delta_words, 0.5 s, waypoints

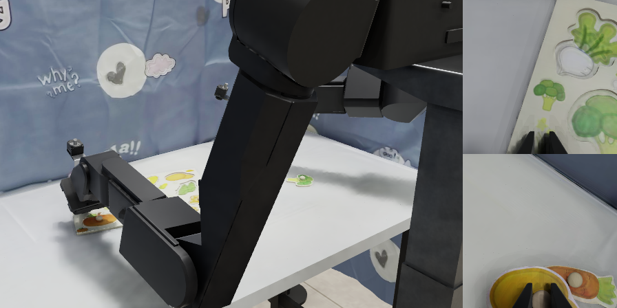R -23 456 1256, -68 71 19, 23 -5 97, 12. L -303 492 954, -41 72 55, 80 0 60, 10. Camera 510, 0 37 93, 100 0 0

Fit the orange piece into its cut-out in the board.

R left 51 up 2 near 63 tipnear 2 cw 18 tipleft 2 close 12 L right 2 down 8 near 3 tipnear 1 tipright 1 open 1
